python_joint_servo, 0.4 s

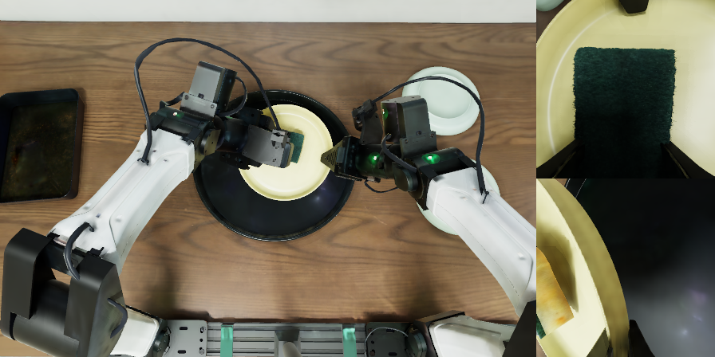R joints 14 87 53 -23 -31 27, 330 -76 129, 32 61 -73, 7 -78 -62, 8. L joints -20 96 69 -32 31 85, 356 34 151, 25 -62 -75, -86 22 -47, 42. Camera 63 35 788, 32 0 -95, 1 -100 0
right.servo_j([0.247, 1.514, 0.923, -0.403, -0.540, 0.468])
right.gripper.move(0.008)
left.servo_j([-0.347, 1.682, 1.210, -0.564, 0.534, 1.482])
left.gripper.move(0.042)

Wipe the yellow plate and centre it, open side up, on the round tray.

right.servo_j([0.245, 1.515, 0.924, -0.398, -0.531, 0.480])
right.gripper.move(0.000)
left.servo_j([-0.373, 1.839, 1.425, -0.726, 0.476, 1.455])
left.gripper.move(0.000)
